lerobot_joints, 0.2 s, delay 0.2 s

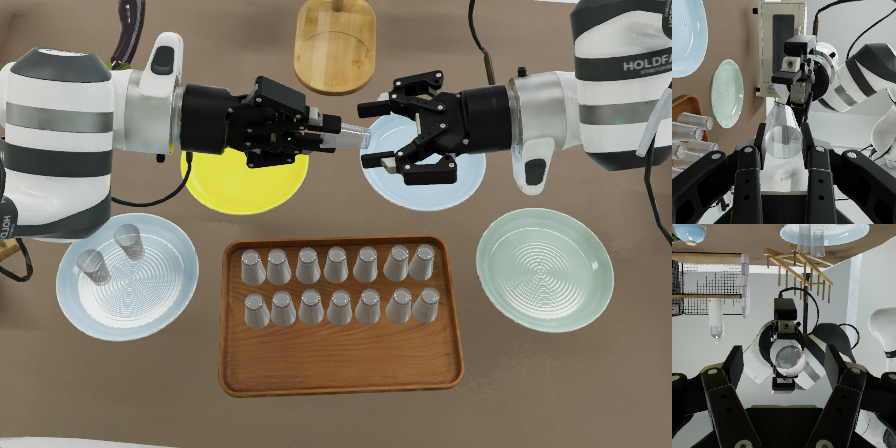R joints 20 8 -3 -129 91 105 43, 461 -16 207, -10 98 -18, -99 -11 -1, 68. L joints -59 0 35 -137 -101 111 47, 453 26 215, 4 -99 -15, 2 -15 99, 33. Camera -16 3 850, 49 1 -87, 6 -100 2
{"right_j1.pos": 19.7, "right_j2.pos": 8.0, "right_j3.pos": -2.9, "right_j4.pos": -128.5, "right_j5.pos": 91.3, "right_j6.pos": 104.8, "right_j7.pos": 43.1, "right_grip.pos": 77, "left_j1.pos": -58.8, "left_j2.pos": -0.1, "left_j3.pos": 35.2, "left_j4.pos": -137.2, "left_j5.pos": -101.1, "left_j6.pos": 111.2, "left_j7.pos": 47.0, "left_grip.pos": 38}

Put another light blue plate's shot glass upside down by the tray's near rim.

{"right_j1.pos": 18.6, "right_j2.pos": 15.8, "right_j3.pos": -2.6, "right_j4.pos": -126.6, "right_j5.pos": 99.7, "right_j6.pos": 96.6, "right_j7.pos": 36.6, "right_grip.pos": 77, "left_j1.pos": -56.0, "left_j2.pos": 9.1, "left_j3.pos": 35.9, "left_j4.pos": -136.8, "left_j5.pos": -110.6, "left_j6.pos": 98.1, "left_j7.pos": 54.9, "left_grip.pos": 0}
